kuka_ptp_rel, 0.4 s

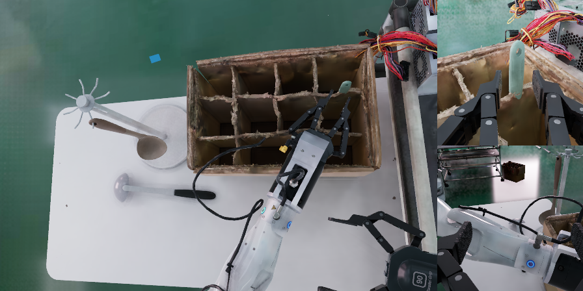R joints 62 -35 -17 74 -43 -86 10, 352 -44 465, 15 98 -13, 99 -15 -2, 95. L joints -49 84 44 -76 46 -18 30, 635 -86 289, 89 -43 -16, -44 -90 -1, 32. Camera 431 -19 983, 15 25 -96, 5 -97 -25

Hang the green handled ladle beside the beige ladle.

L: PTP_REL {A1 -5.05, A2 0.11, A3 6.63, A4 5.08, A5 7.15, A6 -3.79, A7 -11.88}
L: GRIP(32.7)
